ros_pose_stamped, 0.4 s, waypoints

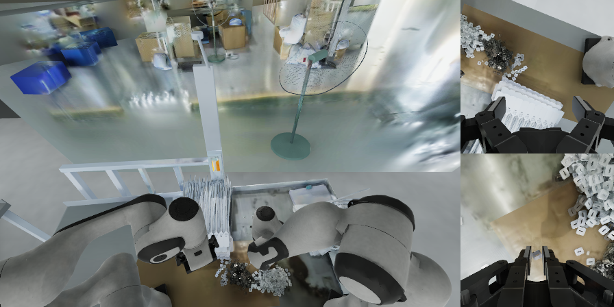R 271 -68 49, 1 0 -100, -92 38 -1, 15. L 128 168 314, -2 2 -100, -45 89 3, 85. Camera -113 26 1083, 70 5 -71, 4 -100 -3
right_pose: {position: {x: 0.2711, y: -0.0682, z: 0.0486}, orientation: {x: -0.556, y: 0.831, z: -0.001, w: 0.004}}
right_gripper: {position: 0.0146}
left_pose: {position: {x: 0.1277, y: 0.1680, z: 0.3142}, orientation: {x: 0.231, y: -0.973, z: -0.012, w: 0.007}}
left_gripper: {position: 0.0849}

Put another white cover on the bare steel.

right_pose: {position: {x: 0.3285, y: -0.0842, z: 0.0446}, orientation: {x: -0.566, y: 0.825, z: -0.001, w: 0.001}}
right_gripper: {position: 0.0002}
left_pose: {position: {x: 0.1279, y: 0.1682, z: 0.3141}, orientation: {x: 0.231, y: -0.973, z: -0.012, w: 0.007}}
